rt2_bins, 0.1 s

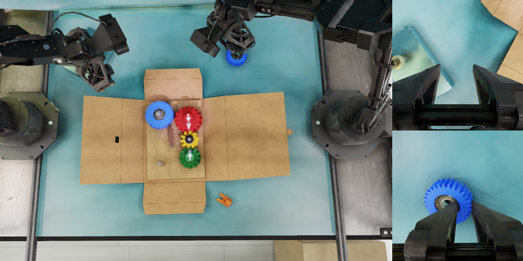R 240 -143 25, -16 -16 -97, 72 66 -23, 14. L 147 211 113, 24 -16 -96, -87 -47 -14, 41. Camera -160 -29 823, 18 0 -98, 0 -100 0

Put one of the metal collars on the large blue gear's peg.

0 128 128 128 128 128 128 255 133 132 129 126 129 132 86
